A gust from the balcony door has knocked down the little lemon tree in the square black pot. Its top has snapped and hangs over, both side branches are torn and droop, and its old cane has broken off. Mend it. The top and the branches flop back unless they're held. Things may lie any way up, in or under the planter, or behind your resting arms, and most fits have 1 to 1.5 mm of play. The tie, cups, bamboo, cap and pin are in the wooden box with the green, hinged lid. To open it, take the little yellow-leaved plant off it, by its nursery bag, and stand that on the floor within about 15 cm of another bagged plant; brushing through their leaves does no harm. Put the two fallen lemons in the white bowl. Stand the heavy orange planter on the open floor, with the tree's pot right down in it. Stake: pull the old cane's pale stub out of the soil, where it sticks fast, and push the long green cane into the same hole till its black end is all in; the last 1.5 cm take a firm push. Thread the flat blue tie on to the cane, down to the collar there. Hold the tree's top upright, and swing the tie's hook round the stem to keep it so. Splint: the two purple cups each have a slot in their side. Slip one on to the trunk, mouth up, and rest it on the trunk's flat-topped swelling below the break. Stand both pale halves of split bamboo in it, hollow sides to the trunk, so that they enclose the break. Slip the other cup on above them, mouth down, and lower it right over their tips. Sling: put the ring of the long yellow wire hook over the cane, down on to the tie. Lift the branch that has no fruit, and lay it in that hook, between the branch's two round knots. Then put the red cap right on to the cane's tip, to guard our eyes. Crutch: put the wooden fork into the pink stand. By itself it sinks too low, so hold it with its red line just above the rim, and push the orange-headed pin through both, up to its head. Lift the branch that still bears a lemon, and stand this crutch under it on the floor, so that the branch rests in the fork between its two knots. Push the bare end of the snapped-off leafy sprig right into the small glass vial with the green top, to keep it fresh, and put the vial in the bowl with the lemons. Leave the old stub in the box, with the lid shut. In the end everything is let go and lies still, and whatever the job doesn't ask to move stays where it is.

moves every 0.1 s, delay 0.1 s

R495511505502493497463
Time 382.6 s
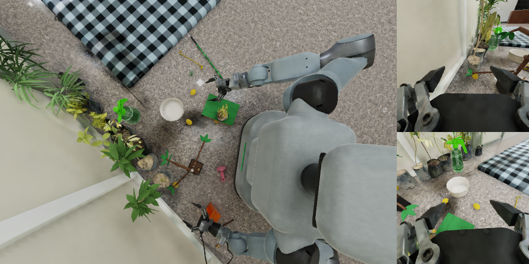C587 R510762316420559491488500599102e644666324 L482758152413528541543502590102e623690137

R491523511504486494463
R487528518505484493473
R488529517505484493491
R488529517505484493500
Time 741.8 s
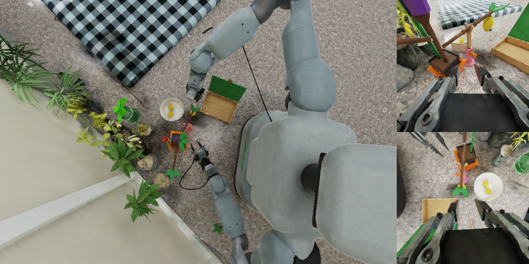C587 R493757303487594468406498533039e571637362 L493785244458553573589509545036e554701116

R500505515504499499500 L508502481496506501500
R502513518506497498500 L513502475494509501500
R503517522507497498500 L511505465492509501500e488474477
R503512513504498498500 L508502480496506500500e490483487
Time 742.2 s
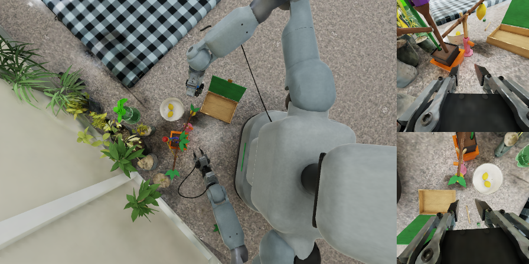C587 R493760311489596475404497529039e570637362 L496786233464558573593514534036e552693108

R503518511504498498500 L509502482496506500500
R502527514505497499500 L513503474494508501500
R505533517505498498500 L512505465493509501500
R504521512503499498500 L508503480496506500500
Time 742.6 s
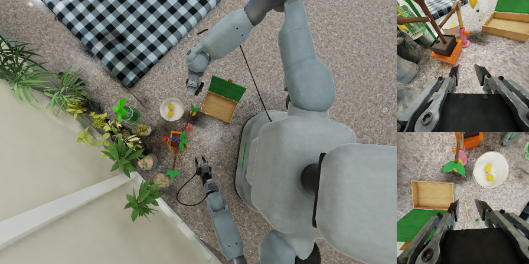C587 R494768316492598481403497526039e566639361 L500788223471564571596517523036e549685102

R503521512504498499500 L508502480496506501500
R502528515505497499500 L512503474494509501500
R505534516505497497500 L513506465492509501500
R503521512504499498500e493512497 L507502480496505501500
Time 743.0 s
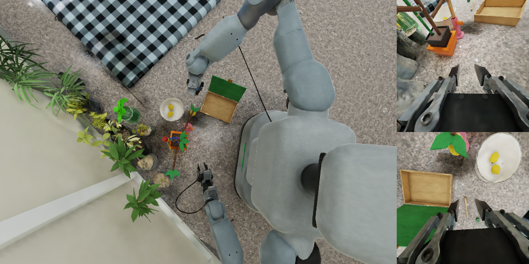C587 R495778321495599487403498522039e560642359 L504790212478569569597520512036e548678097

R502521512504499499500e495513497 L510503480496506500500e494485493
R502527513504498499500 L513504473494509500500e493481492
R503533516505497498500 L512505464492510501500
R503521512503499499500 L508502480496506501500
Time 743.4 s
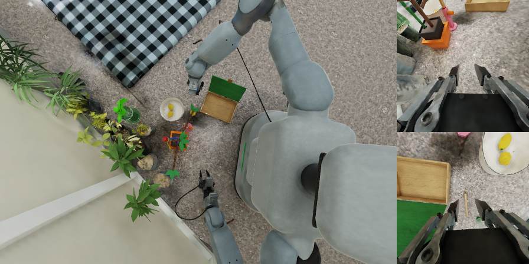C587 R496788326497600492402499519039e556647357 L508791201484574565598521499036e546671094

R503521513504499499500 L508503481496505500500
R502528515505498499500 L512504473494508501500
R504534516505497498500 L512505464492509501500
R504522513503498498500 L509503479496506500500
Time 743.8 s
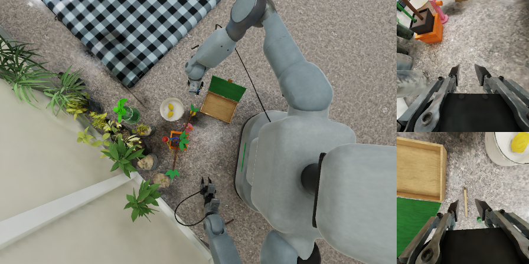C587 R496799331499600498401499517039e551652355 L511793190489579560597523488036e546665091

R502508507 L508502481496506500500
R500501502e504503501 L511505472494508501500
Re504503501 L512505464493509501500
L509504478495505500500
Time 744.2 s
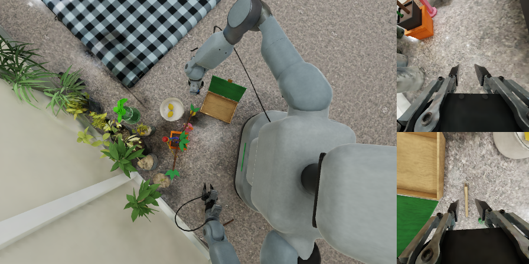C587 R497803334500600500401500515039e549655353 L515794179494583555594523476036e547660089

L508504478495505500500
L511504472494508501500
L512505464492509501500
L509504477495506500500
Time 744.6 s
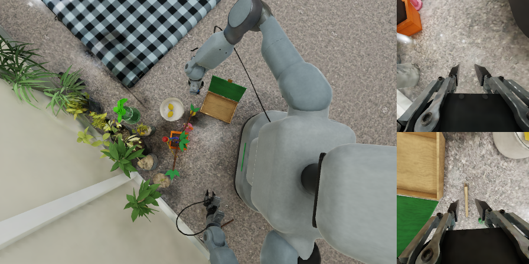C587 R497803334500600500401500516039e549655353 L519795168498588548591521464036e547655088

L508503479496506500500
L511505471494508501500
L512506463492509501500
L510504477495505500500
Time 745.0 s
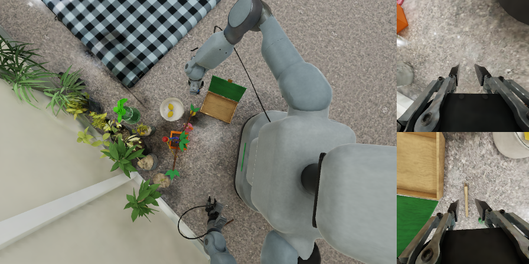C587 R497803334500600500401500516039e549655353 L522797157501591541586520453036e548651087

L510504478495505500500
L512505470494508500500
L515505463493509500500
L510504476495505500500
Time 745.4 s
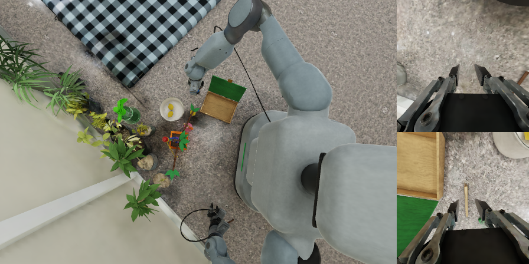C587 R497803334500600500401500516039e549655353 L526798146504594533580516443036e548648086

L511504478495505500500
L512505471494508501500
L515506463492509500500
L511504476495505500500
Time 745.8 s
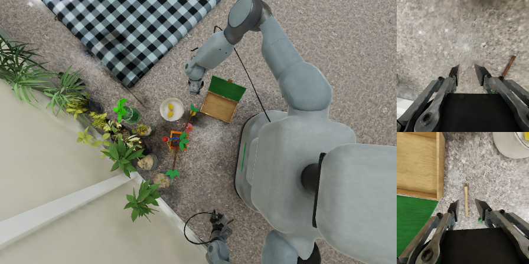C587 R497803334500600500401500516039e549655353 L529800135506597525574513434036e549645085

L510503478495505500500
L512504470494508501500
L514505466493508500500
L511504475495505500500
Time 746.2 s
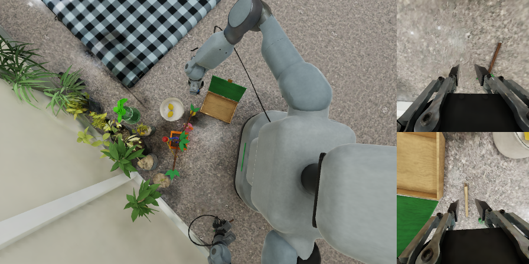C587 R497803334500600500401500516039e549655353 L533802124506598516566508426036e549643085

L508503481496504500500
L508503481496505500500
L508503482496504500500
L508503485496503500500
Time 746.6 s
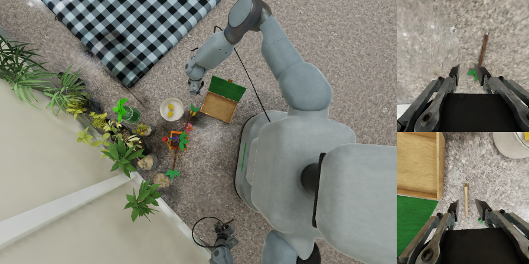C587 R497803334500600500401500516039e549655353 L535803116507599510561504421036e549642085

L507502487497503500500
L506501489
L505501490498502500500
L505502491
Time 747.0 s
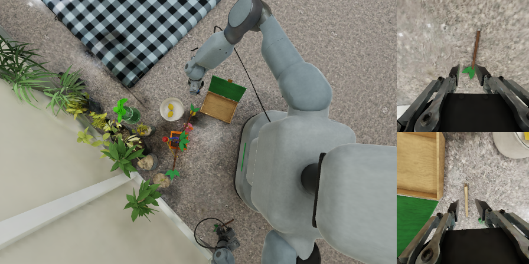C587 R497803334500600500401500516039e549655353 L537803112506600507558502419036e550642085

L505502493498502500500
L505501492
L505501495
L503501497
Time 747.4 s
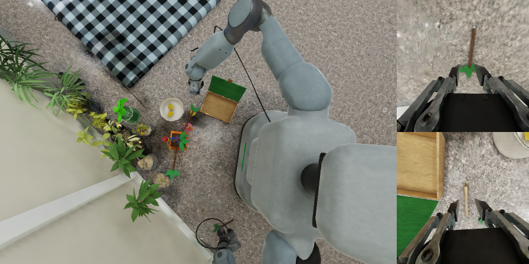C587 R497803334500600500401500516039e549655353 L538804109506600505556501417036e550642085

L502501498
L502500499
L502500500
L502500500
L502500500
L502500500
L502500500
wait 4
R500511501 L502510498499503500500
R500520502 L504517497499505500500
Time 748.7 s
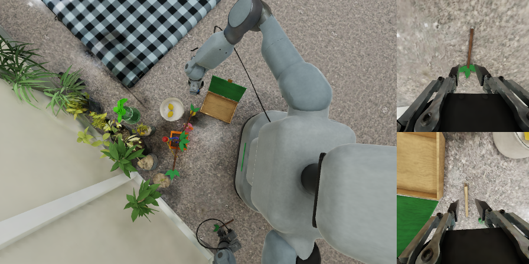C587 R497803334500600500401500516039e549656353 L538804109506600504555500417036e550642085

R501521501 L505518498500504499500
R500517502 L503515497500503500500
R499514501 L501512498
R499511500 L501510500500501500500
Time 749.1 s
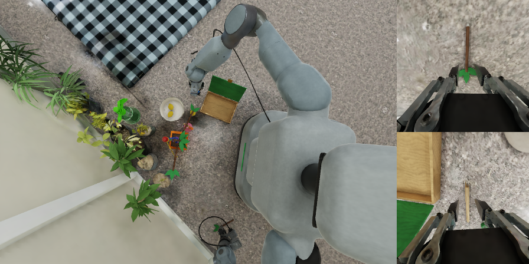C587 R497811334500600500401500515039e547660351 L540810108507600503550499414036e549647086

R499509500 L500509500
R498507500 L499509501
R498507500 L500509501
R498507499 L500508501
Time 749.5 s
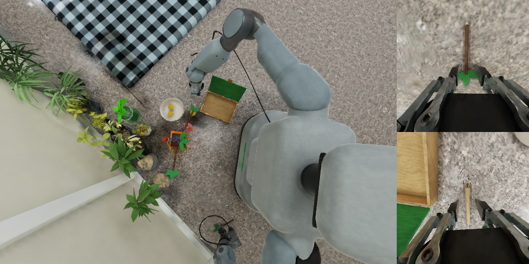C587 R497814335500600500401500515039e545663349 L540814107507600503550499413036e549651086

R499507499 L501508501
R499505499500500501461 L500505501500500500465
R499502499500500501461 L500503501501500500465
R498501499500500500473 L499501501500500500477
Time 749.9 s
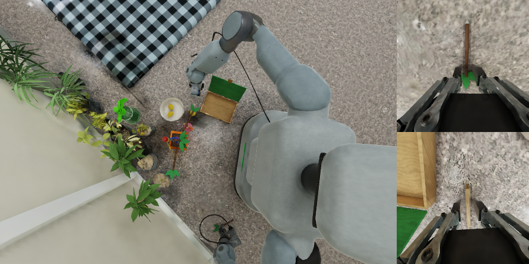C587 R497816335500600500401500515019e545664348 L541816107507600503550499413015e549653087

R499500499500500500491 L500501501500500500494
R499500499500500500491 L499501502500500500494
R499500499500500500491 L499501502501500500494
L499501502
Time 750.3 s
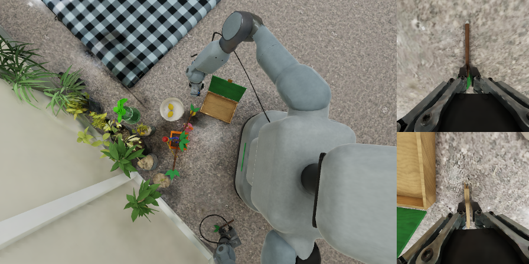C587 R497816335500600501401500516010e545664348 L541816107507600503550499413007e549653087

L498501501
L498501501
L498501501
L498501501
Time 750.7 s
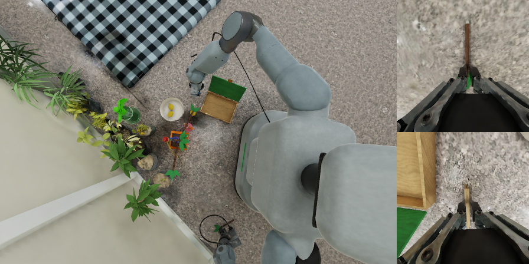C587 R497816334500600501401500515010e545664348 L541816107507600504550500413007e549652087

L498501501
L498501501
L498501501
L499501501
L499501501
L498501501
L498501501
L499501501
R500481500 L498488501
R500463499 L498474501
R502458495500498501491 L497475503
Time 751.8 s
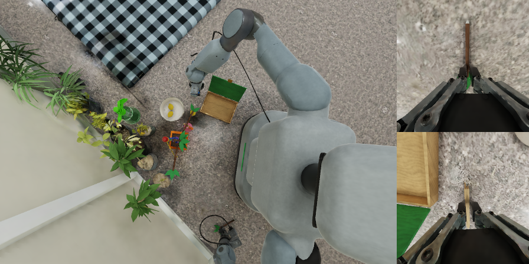C587 R498811335500600501401500516010e546661350 L541813107507600504549500413007e549651086

R506463488499495501491 L495484509502499501494
R507478490499496500491 L495492509
R510482487499495500491 L493493510502499502494
R517479483500491500491 L490492518503499503494
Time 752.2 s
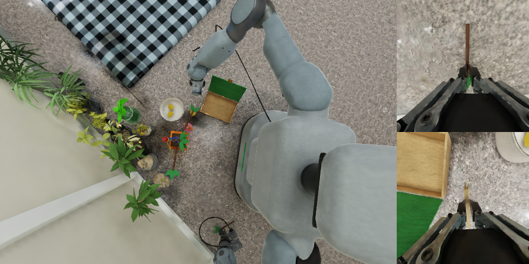C587 R499799332499600501401499511010e552653355 L540807109507600505550501413007e549645085

R519479481500491500491e519490508 L490491521504499503494
R519481478499491500491e518493507 L487490525505499504494
R520482476499490500491 L484489530506499505494
R522482475499489500491 L483488535507498505494
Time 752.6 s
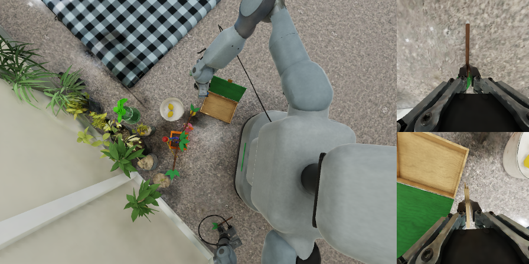C587 R507791326499600501400500498010e558649358 L536804118502599511551509414007e549643085

R516487482499492500491 L488491524505499504494
R518495482500492500491 L488491523505499504494
R521500479500489500491 L485490527506498505494
R527502474499488499491 L483488533507498505494
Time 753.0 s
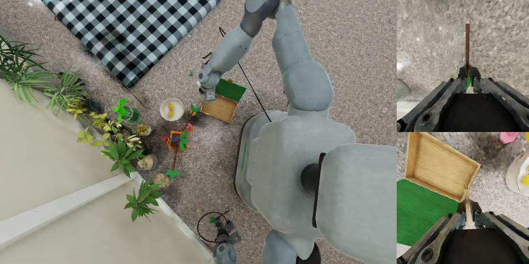C587 R514787318499600501401499484010e562646359 L531801129496598519552519416007e550642085

R520502482499492499491 L488491524504499503494
R519509483500493500491e502509499 L488492524505499504494
R519517481500490501490e498514497 L486491529506499505494
R525520475499489499490 L485489535507498505494
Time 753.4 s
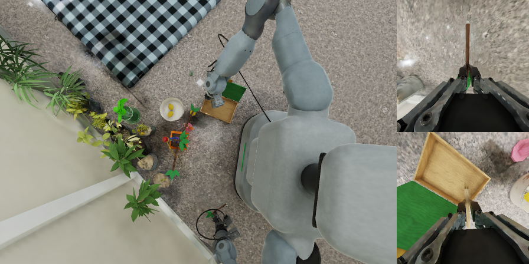C587 R522790311499600501404499471011e561648359 L526797139489596526552528419007e549642085

R517514484499493499490 L489492527505499503494
R515513487500494499490 L488493526505499503494
R514516487500493500490 L485492530506498505494
R518518485500492500490 L483490536508498506494
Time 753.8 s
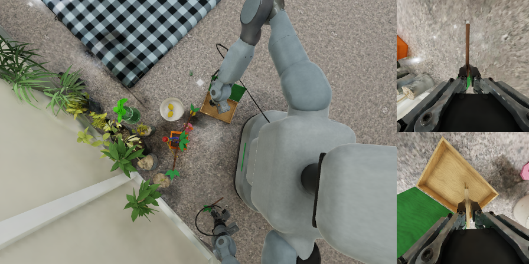C587 R528796304499600500408499460011e558653357 L521794150484593533551536422007e549644085

R514513492500495500490 L489493526505499503494
R509512494500497499490 L489495525505499503494
R505515496 L485494531506499505494
R505517495500498500490e501515495 L484493535507498505494
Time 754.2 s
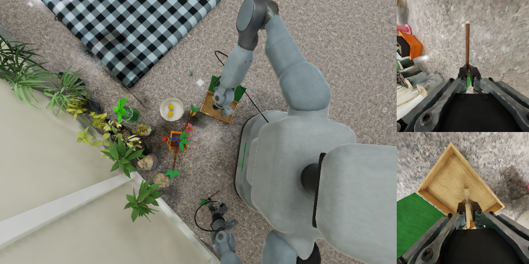C587 R533802300500600500411500455011e555657355 L516792162478589540550546427007e549648086

R505512499e505511498 L488494525505499504494
R502514499 L488495525505499504494
R499518499 L485495530506498505494e492514505
R499521499 L483495536508498505494e491517506
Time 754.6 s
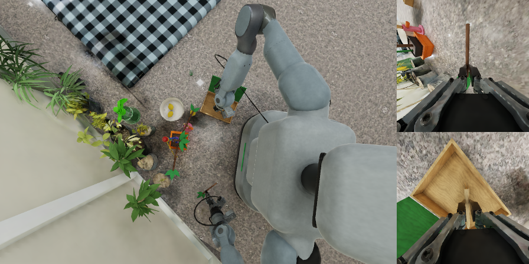C587 R534808300500600500412500453011e555662353 L511790173471584546549554432007e548653087

R500515500 L490498523505500503494
R500508500 L489499522504499503494
R500504500 L485499527506498505494
R499504499 L484497536508498505494
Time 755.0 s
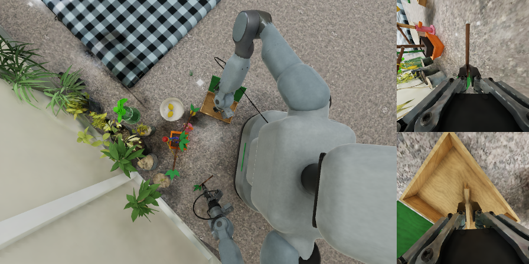C587 R534813300500600501412500453011e553666351 L506789184466578553546563437007e546659089

R499503498 L489499521504499503494
R499501498 L489500522504499503494
Re506502501 L484500528506498505494
Re506502501 L483499535507498506494
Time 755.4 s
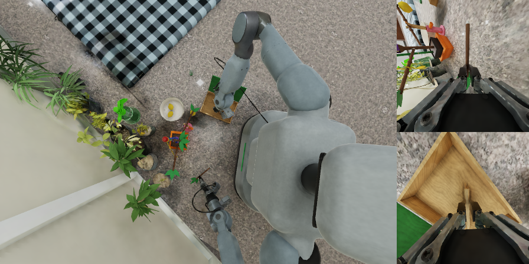C587 R534814300500600501412500453011e553666351 L501789196461571558544570444007e544667092

L489500521504499504494
L490501521504499503494
L486501527506498504494
L485499533507498505494
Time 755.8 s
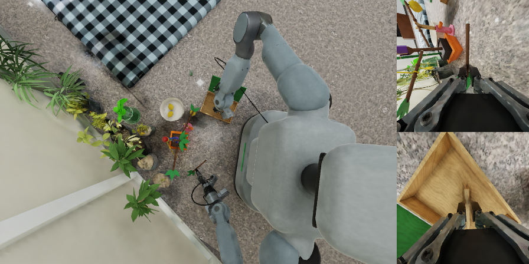C587 R534814299500600500412500453011e554667351 L495788207456564563540577450007e543675097

L489501521504499504494e492515512
L491501517503499503494e491511511
L491501516503499503494
L492500517504499502494
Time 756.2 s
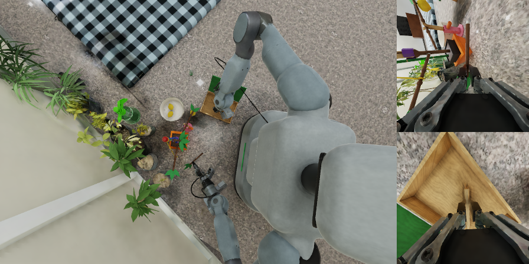C587 R534814299500600500412500453011e554667351 L491788217451557566537582456007e541682102

L493501512503499502494
L494500509
L495500508501499501494
L495500507502500501494
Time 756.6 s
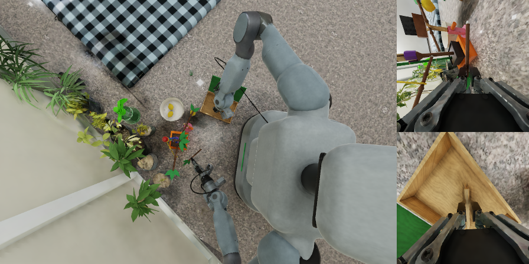C587 R534814299500600500412500453011e554667351 L489789222449553568535584460007e540686105

L495499507502500502494
L494500505
Re505502501 L495499507501499501494
Re506502501 L496499505
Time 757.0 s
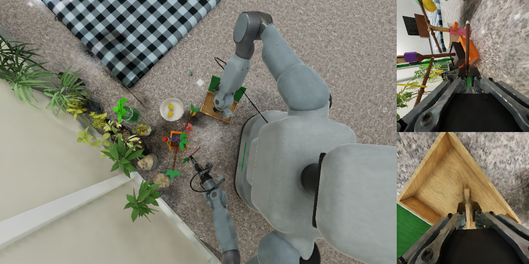C587 R534814300500600500412500453011e555667351 L488789225449551569534586461007e540688107

R500500500500500500516 L497498502
R500500500500499500516 L498499500
R500500500500500500513 L498499500
L498499500
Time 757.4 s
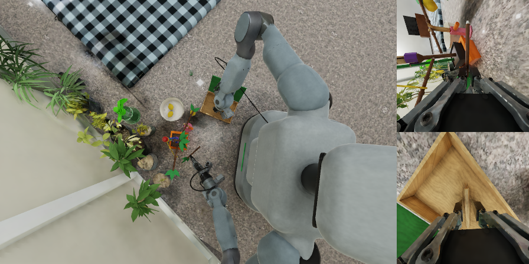C587 R534814299500600500412500453023e556667351 L487789226448551569534586462007e540689108

L498499500
L498499500
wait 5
R500483500
R500466500
R496463503498500500500
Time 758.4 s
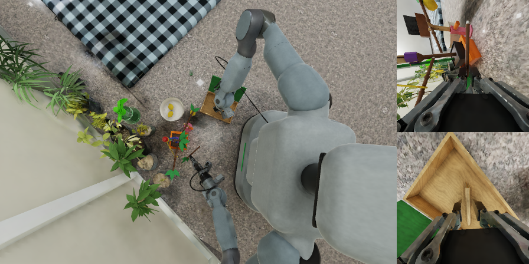C587 R534810300500600501411501454025e558665353 L487789225448551569534586462007e540689108

R494467507496500500500
R490464519494501499475
R485459526492502499475
R480457532492503499485e539468512
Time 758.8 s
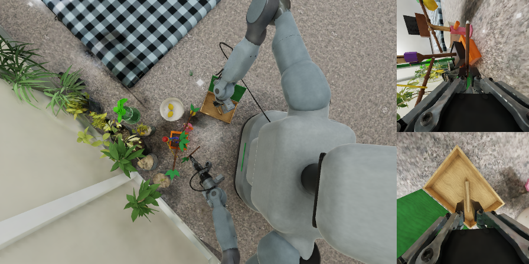C587 R533795305502600493411499454008e566653359 L487789226448551569534586462007e540689108

R480457532492503499500e538473507
R479458534492503499500
R480458535492502499500
R484465534493502500500
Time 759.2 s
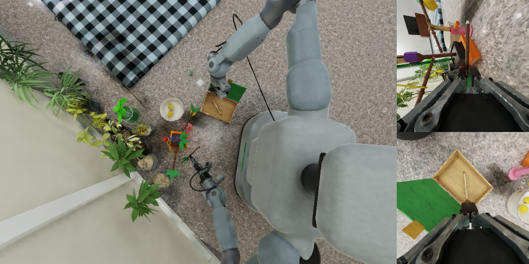C587 R527778317506598480410496457000e580641362 L487789226448551569534586462007e540689108

R490472532494503500500
R501481532494503498500
R507486533493502498500
R514493533494502499500
